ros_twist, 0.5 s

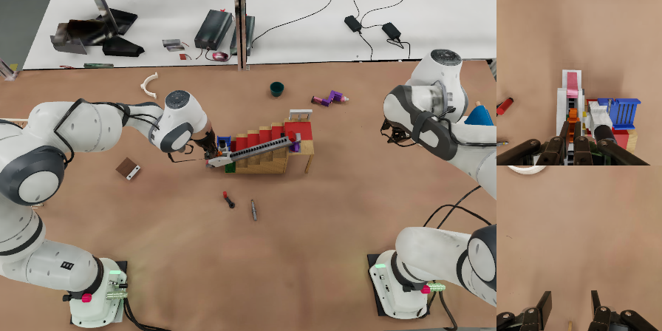R 403 -484 286, 0 0 -100, -99 -12 1, 48. L 434 113 143, 8 -20 -98, 100 4 7, 9. Camera -157 -10 1206, 44 0 -90, -2 -100 -1

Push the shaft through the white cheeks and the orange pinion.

right_twist: {linear: {x: 0.000, y: 0.000, z: 0.000}, angular: {x: 0.00, y: 0.00, z: 0.00}}
right_gripper: {position: 0.048}
left_twist: {linear: {x: -0.007, y: -0.003, z: -0.005}, angular: {x: 0.00, y: 0.00, z: 0.00}}
left_gripper: {position: 0.000}
